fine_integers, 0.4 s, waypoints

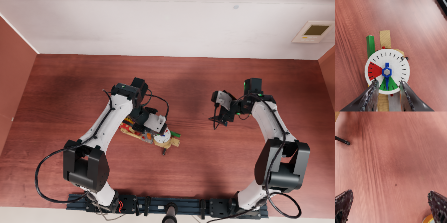R 394 -166 125, 21 66 -72, 96 -26 5, 90. L 277 74 163, -25 -50 -83, -90 44 0, 25. Camera 47 17 934, 38 2 -93, 4 -100 -1
39426,-16598,12537,-20339,-15924,-8591,8962,27705,7449,16318,13778,-22192,4150,2471

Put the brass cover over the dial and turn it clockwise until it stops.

44188,-21335,11171,-20770,-17065,-7524,9084,28553,7695,17109,13888,-22195,4422,2433
